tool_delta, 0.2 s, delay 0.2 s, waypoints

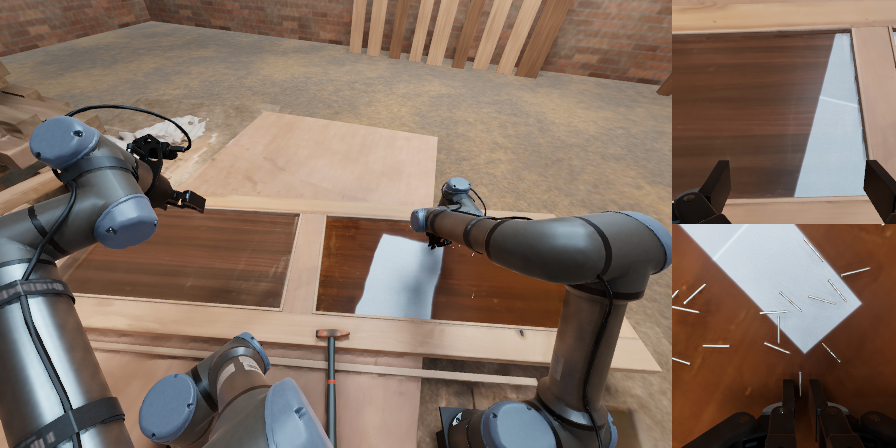R 414 866 714, 0 100 -1, 45 0 -89, 12. L -363 472 496, 4 87 49, 100 1 -9, 87. Camera 882, 2 72 69, 100 -2 0

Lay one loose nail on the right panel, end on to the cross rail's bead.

R500500503500500501500
